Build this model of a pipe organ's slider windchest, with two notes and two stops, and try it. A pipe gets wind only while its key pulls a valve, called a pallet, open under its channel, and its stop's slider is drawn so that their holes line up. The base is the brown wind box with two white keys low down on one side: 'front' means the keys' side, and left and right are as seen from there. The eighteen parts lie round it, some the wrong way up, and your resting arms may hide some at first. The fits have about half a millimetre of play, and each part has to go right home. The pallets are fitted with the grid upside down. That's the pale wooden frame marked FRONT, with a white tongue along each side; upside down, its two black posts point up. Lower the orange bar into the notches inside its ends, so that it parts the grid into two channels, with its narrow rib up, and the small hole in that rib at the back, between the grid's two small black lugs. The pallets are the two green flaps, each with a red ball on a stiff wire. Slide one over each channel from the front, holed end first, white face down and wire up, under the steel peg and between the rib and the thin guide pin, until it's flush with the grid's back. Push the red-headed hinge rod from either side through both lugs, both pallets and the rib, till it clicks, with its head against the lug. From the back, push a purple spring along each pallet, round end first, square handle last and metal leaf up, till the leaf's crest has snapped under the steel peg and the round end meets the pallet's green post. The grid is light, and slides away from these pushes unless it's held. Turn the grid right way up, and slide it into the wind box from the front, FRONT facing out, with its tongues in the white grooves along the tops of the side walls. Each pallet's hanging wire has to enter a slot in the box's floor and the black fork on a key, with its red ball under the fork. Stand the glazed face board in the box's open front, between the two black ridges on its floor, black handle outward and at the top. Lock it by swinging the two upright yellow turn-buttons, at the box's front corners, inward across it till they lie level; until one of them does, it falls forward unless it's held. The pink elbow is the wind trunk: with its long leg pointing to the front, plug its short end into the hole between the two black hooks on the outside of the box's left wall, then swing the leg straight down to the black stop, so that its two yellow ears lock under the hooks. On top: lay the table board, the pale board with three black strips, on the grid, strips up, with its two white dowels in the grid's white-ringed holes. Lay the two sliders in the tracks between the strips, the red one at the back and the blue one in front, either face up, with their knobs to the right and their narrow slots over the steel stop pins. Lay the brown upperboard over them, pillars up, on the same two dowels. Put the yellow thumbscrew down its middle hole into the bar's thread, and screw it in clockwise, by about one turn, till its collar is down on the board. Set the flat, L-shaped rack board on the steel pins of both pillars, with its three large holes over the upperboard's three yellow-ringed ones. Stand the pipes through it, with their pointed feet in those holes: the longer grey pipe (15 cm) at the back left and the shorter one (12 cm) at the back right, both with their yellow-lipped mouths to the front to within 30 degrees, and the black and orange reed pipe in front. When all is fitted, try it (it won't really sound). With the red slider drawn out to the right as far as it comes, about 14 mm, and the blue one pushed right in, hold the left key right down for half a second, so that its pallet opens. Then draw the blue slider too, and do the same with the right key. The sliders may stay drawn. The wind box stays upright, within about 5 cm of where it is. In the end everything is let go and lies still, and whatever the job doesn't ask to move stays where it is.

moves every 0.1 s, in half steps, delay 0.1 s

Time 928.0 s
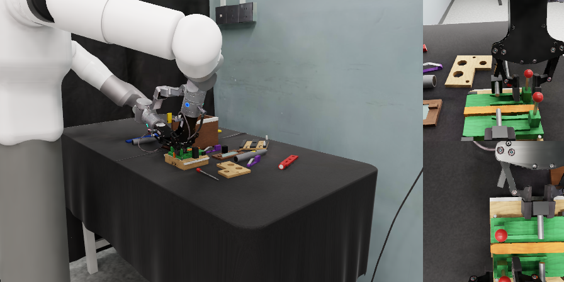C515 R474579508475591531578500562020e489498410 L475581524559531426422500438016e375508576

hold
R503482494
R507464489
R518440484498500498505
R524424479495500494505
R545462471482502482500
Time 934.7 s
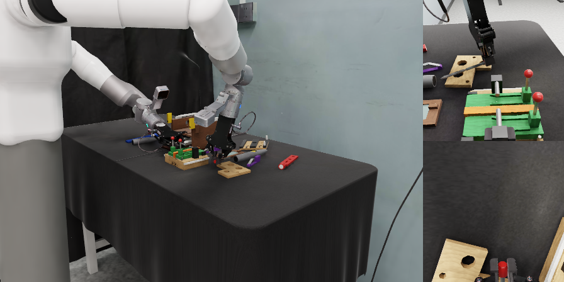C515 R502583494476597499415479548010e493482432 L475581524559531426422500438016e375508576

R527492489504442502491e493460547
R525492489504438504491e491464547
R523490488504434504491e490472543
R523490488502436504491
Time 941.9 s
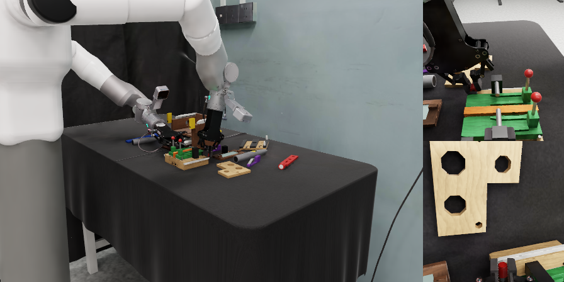C515 R495584512482597482424474441010e484478461 L474581524559531426422500438016e375508576

R495500507
R497500506
R497500506
R496500504
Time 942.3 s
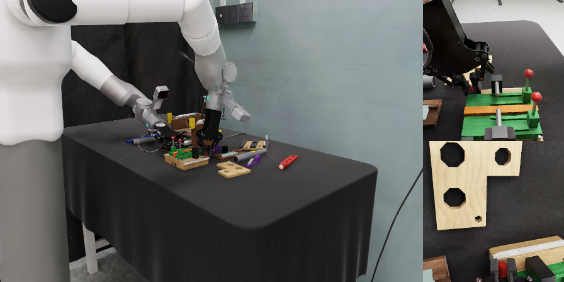C515 R494584513482597482424474441010e484478462 L474581524559531426422500438016e375508576

R498500504
R498500504
R498500504
R498500504
R498500504
R498500504
R498500504
R498500502502500500514
R498500502500500500510
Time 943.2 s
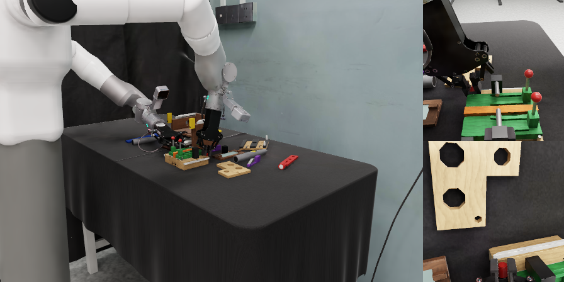C515 R494584513482597482424474441011e484478462 L474581524559531426422500438016e375508576

R502482504500500500507
R507464505
R515440511502502500505
R520424514502506500505
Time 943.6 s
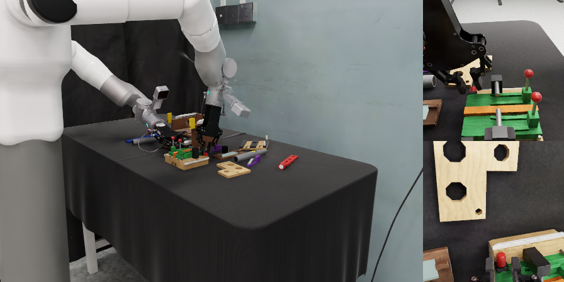C515 R494577515481597482424474441020e484475461 L474581524559531426422500438016e375508576

R537436512511528493500
R553456511519548488500
R564486497523558490500
R566506497525562489500
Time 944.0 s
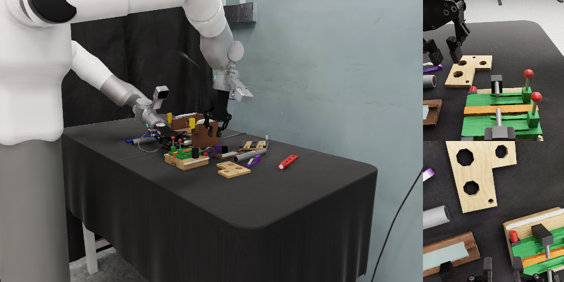C515 R502568518484599496410484459024e487470454 L474581524559531426422500438016e375508576

R565514489523562490500
R563514489523560490500
R565508491525562491500
R565504487525562491500e511534429
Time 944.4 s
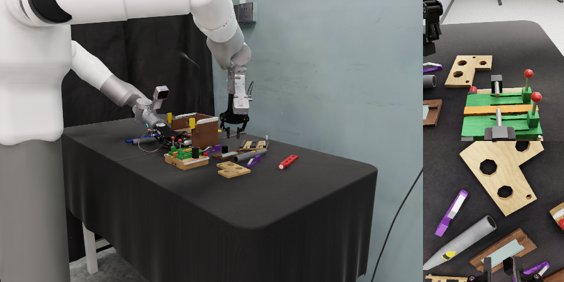C515 R519570518500598521400498507024e492477437 L474581524559531426422500438016e375508576

R563504489523560492500e506528441
R559504490519556490500
R544516495515546492500
R530526499514534495500
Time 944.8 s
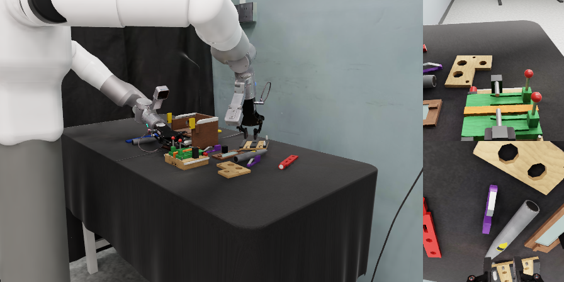C515 R530570517516593532409501543024e493483427 L474581524559531426422500438016e375508576

R516532500508522497500
R508534499504514500500
R504520502502506500500
R500510498
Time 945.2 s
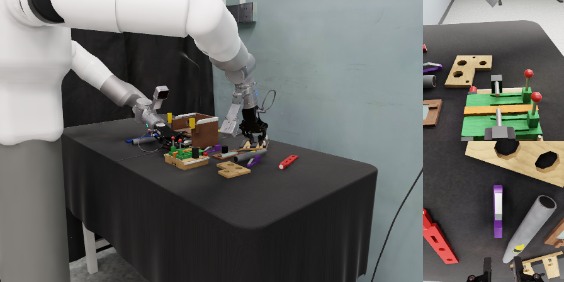C515 R534576518523591534417500556024e493488426 L474581524559531426422500438016e375508576

hold
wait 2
R504516500
R508530503
R509540505
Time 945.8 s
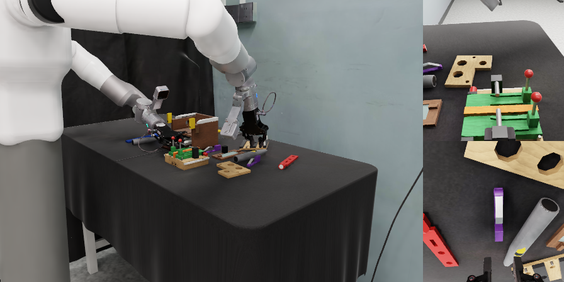C515 R535578518523591535417500556024e493489428 L474581524559531426422500438016e375508576

R507538505
R504530504
R504524502
R504520504
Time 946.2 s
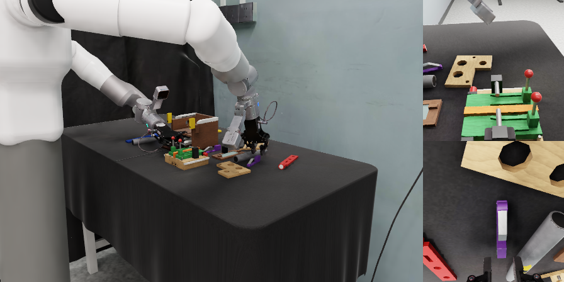C515 R536584520523591535417500556024e492492431 L474581524559531426422500438016e375508576

R502518502
R500512502
R502512500
R502514502
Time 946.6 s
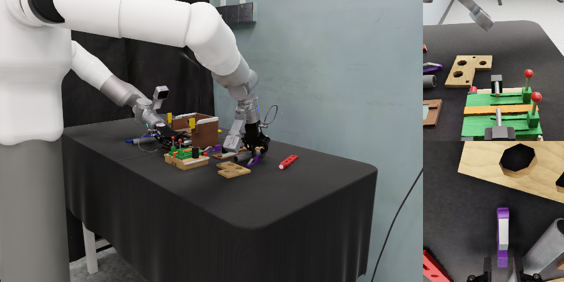C515 R537587520523591535417500556024e492493433 L474581524559531426422500438016e375508576

R502516502
R500512502
R500506500498500500477
R500502498498500500477
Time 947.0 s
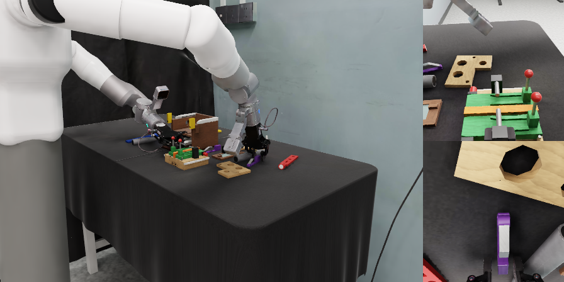C515 R537589521523591534417500556014e491494434 L474581524559531426422500438016e375508576

R500500498500500500487
R502500498500500498492
R502500498500500498492
R502500498500500500492
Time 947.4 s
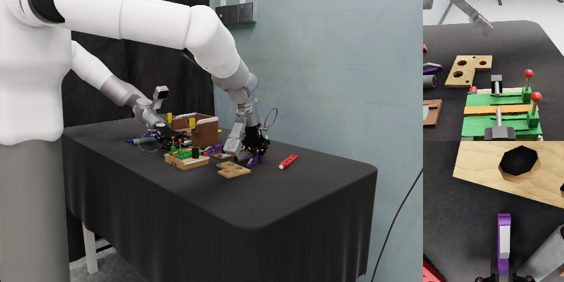C515 R537589521523591534417500556009e491494434 L474581524559531426422500438016e375508576

hold
hold
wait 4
R498480500
R496458498
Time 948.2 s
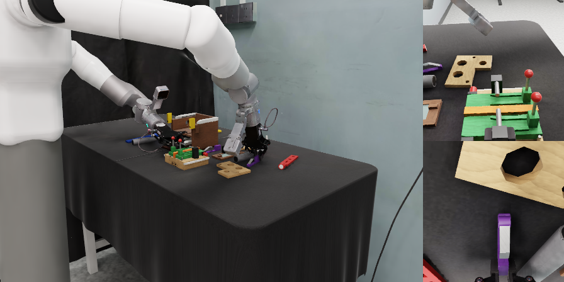C515 R537588520523591533417501556009e492493433 L474581524559531426422500438016e375508576

R469440515502508500492
R441436528502516500492
R422464538502512502492
R427488538502510502492
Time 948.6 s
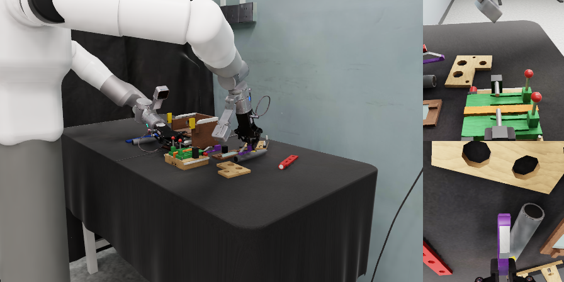C515 R528578523527591531422501563009e492492432 L474581524559531426422500438016e375508576

R425504536500510502492
R445504528502506502492
R445500530502506502492
R441498532500512502492
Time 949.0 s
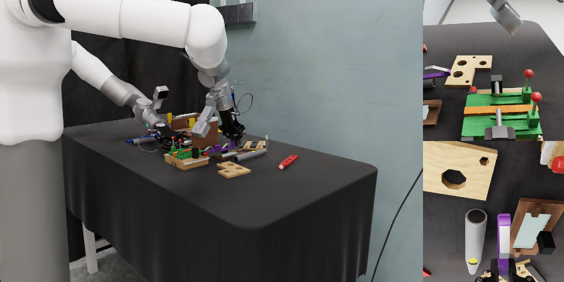C515 R518578528529591529428501569009e491493435 L474581524559531426422500438016e375508576

R428496542500508502492
R433494537500508502492
R437494533500510502492
R449494527502508502492
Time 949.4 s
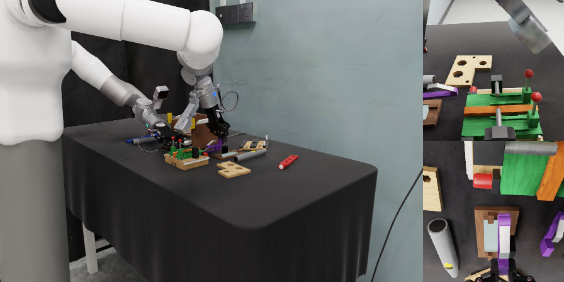C515 R507578534531591527433501574010e490495440 L474581524559531426422500438016e375508576

R455500515
R460504504500504502492
R464506502
R468504505500502502492
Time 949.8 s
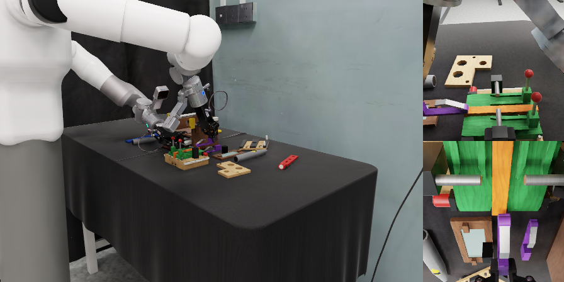C515 R499578536532591526436501577010e489497443 L474581524559531426422500438016e375508576

R480502504
R484502502
R486504497e503486506
R483506494500502500492e503484506
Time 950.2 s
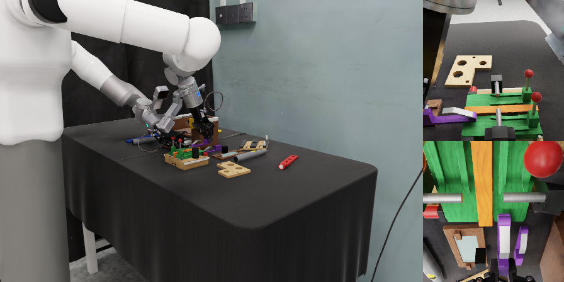C515 R496578536532591526436500577010e489497444 L474581524559531426422500438016e375508576

R487504495
R484504498
R488502499
R492502499
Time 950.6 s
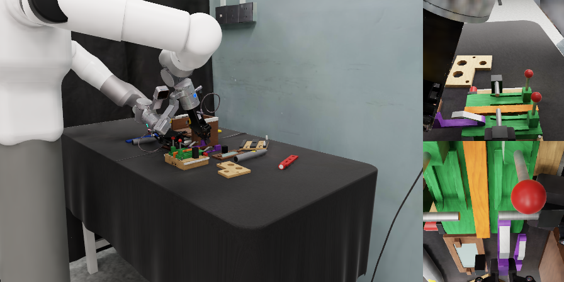C515 R494579535532591526437501578010e489496444 L474581524559531426422500438016e375508576

R496500500e500492504
R496500500e500492504
hold
R496500500
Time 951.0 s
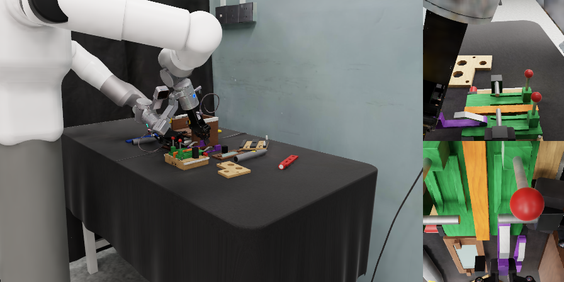C515 R494579535532591525437501578010e489495445 L474581524559531426422500438016e375508576

R496500502
hold
hold
hold
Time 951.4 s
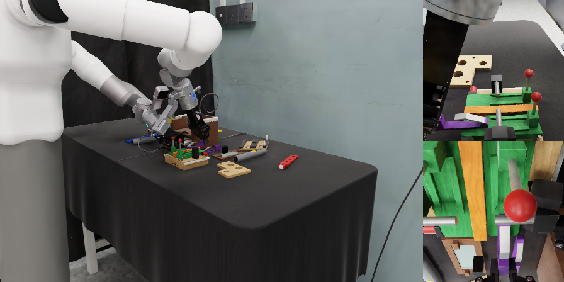C515 R493579535532591526437501578010e489495445 L474581524559531426422500438016e375508576

hold
R500498500502502498492
R498496500505502493492
R493496495504500496492
R489500489
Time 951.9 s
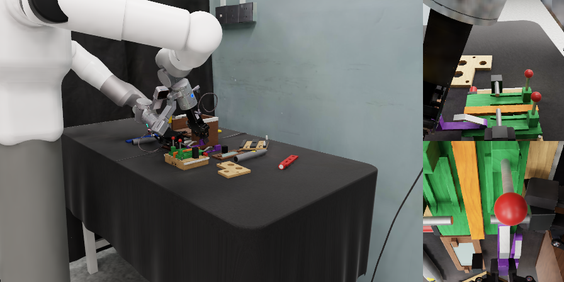C515 R492579535534590527437500578010e489494445 L474581524559531426422500438016e375508576

R491502489e504484500
R493502493e502482504
R493500493
R489500493
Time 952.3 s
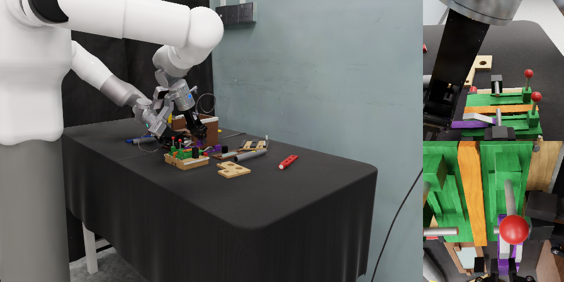C515 R491579533534590527438500578010e490493444 L474581524559531426422500438016e375508576

R491500491
R489500491
R487500491e502482504
R489500493e503478506
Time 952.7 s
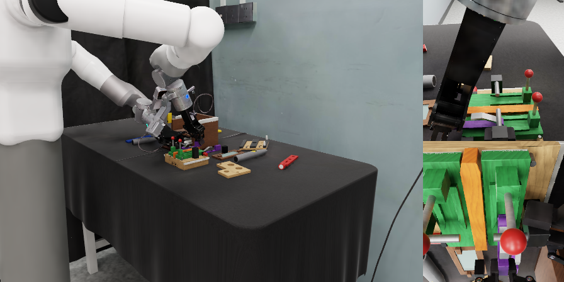C515 R489579532534590527438500579010e490492444 L474581524559531426422500438016e375508576

R489500493
R487500491
R485500489
R485502489
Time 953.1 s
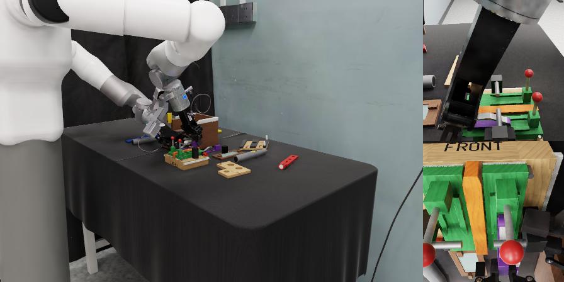C515 R487579530535590527438500578010e490490444 L474581524559531426422500438016e375508576

R491502495e501484508
R489502493498500502492e501480508
R485502491
R485500491
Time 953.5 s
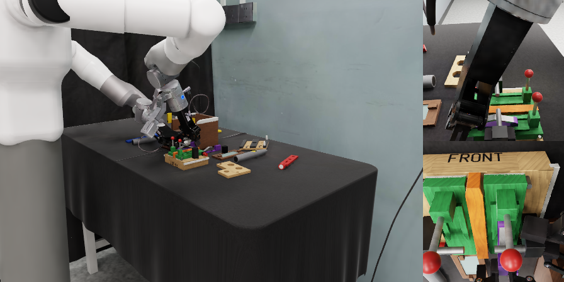C515 R486579529534590527438500578010e490488444 L474581524559531426422500438016e375508576

R487500491
R487502491
R487502493e501484506
R491500495e499482508
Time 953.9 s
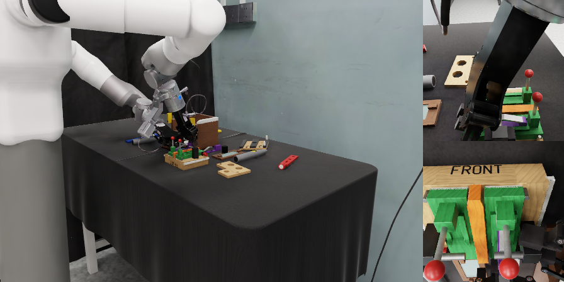C515 R484579528534590526438500578010e491487444 L474581524559531426422500438016e375508576

R494500497
R496502498
R496502498
R496502498
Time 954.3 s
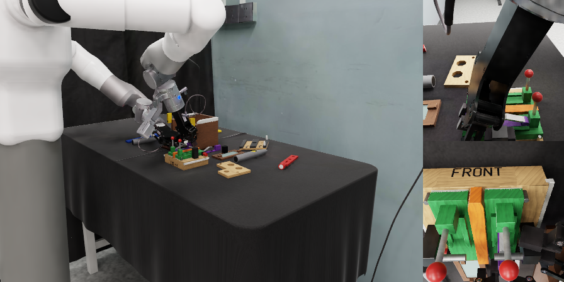C515 R483579527534590526438501578010e491485445 L474581524559531426422500438016e375508576

R496500498
R496500498
R496502500
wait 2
R498500498500500500514
R498500498500500500510
R494482497500500500507
R495464494
R493434493502502500511e505450487
